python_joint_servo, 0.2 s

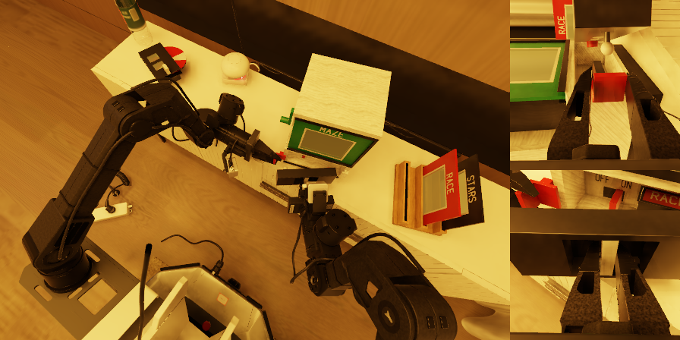R joints 35 126 -46 -88 -2 -16, 433 -29 331, 79 55 -28, 57 -82 2, 10. L joints -13 126 -75 -40 -69 128, 443 70 334, 9 -99 -11, -3 11 -99, 24. Camera 183 -33 919, 32 21 -92, 54 -84 0
right.servo_j([0.608, 2.204, -0.808, -1.528, -0.030, -0.286])
right.gripper.move(0.010)
left.servo_j([-0.229, 2.205, -1.301, -0.702, -1.198, 2.240])
left.gripper.move(0.024)

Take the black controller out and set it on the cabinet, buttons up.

right.servo_j([0.642, 2.092, -0.757, -1.356, -0.104, -0.280])
right.gripper.move(0.000)
left.servo_j([-0.260, 2.216, -1.302, -0.750, -1.147, 2.219])
left.gripper.move(0.000)
